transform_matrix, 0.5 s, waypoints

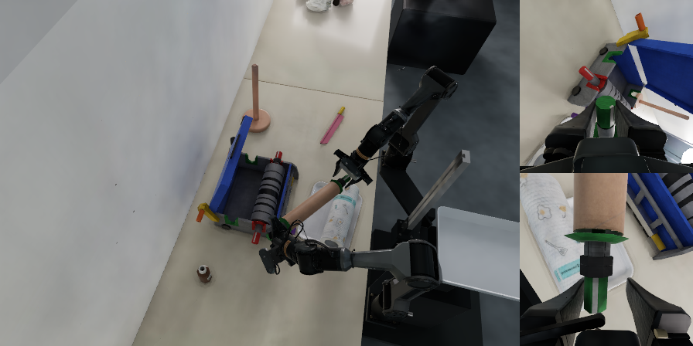R 195 -95 129, 32 28 -90, 82 -56 12, 53. L 386 209 208, 51 -49 -71, 51 -49 71, 23. Camera 316 639 1234, 13 -52 -84, -97 -25 0
right matrix: 0.470 0.821 0.325 0.195 0.783 -0.557 0.277 -0.095 0.408 0.124 -0.904 0.129; gripper: 0.053
left matrix: 0.691 0.511 0.511 0.386 0.723 -0.491 -0.486 0.209 0.003 0.705 -0.709 0.208; gripper: 0.023

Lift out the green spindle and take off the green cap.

right matrix: 0.534 0.845 0.031 0.193 0.721 -0.474 0.506 -0.089 0.442 -0.247 -0.862 0.136; gripper: 0.054
left matrix: 0.718 0.338 0.608 0.386 0.693 -0.421 -0.585 0.210 0.058 0.842 -0.536 0.203; gripper: 0.000
